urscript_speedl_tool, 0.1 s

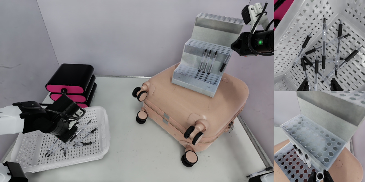R 347 240 523, -15 52 84, 99 1 17, 9. L -271 569 404, -3 86 50, 80 33 -50, 30. Camera 685, 1 65 76, 100 -2 0

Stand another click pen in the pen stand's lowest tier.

speedl(in_tool([-0.059, -0.002, 0.041, -0.06, -0.04, -0.03]), a=5) # right
rq_move(255) # right
speedl(in_tool([0.022, -0.064, 0.122, -0.55, -0.05, -0.26]), a=5) # left
rq_move(170) # left
